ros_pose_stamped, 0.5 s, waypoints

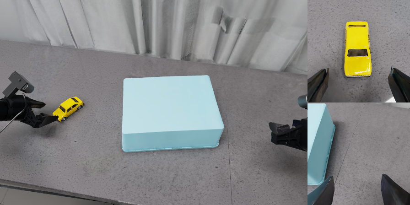R 338 -299 186, 74 21 -64, 26 -97 -1, 56. L 356 387 64, 58 -37 -73, -53 -85 1, 74. Camera 3 -29 636, 62 11 -78, 17 -99 0
right_pose: {position: {x: 0.3382, y: -0.2986, z: 0.1858}, orientation: {x: -0.898, y: -0.116, z: -0.420, w: 0.061}}
right_gripper: {position: 0.0562}
left_pose: {position: {x: 0.3556, y: 0.3872, z: 0.0640}, orientation: {x: 0.894, y: -0.257, z: 0.352, w: 0.105}}
left_gripper: {position: 0.0739}

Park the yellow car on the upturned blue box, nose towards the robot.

right_pose: {position: {x: 0.3383, y: -0.2983, z: 0.1857}, orientation: {x: -0.898, y: -0.116, z: -0.420, w: 0.061}}
right_gripper: {position: 0.0561}
left_pose: {position: {x: 0.3644, y: 0.3799, z: 0.0853}, orientation: {x: 0.878, y: -0.244, z: 0.393, w: 0.121}}
left_gripper: {position: 0.0749}
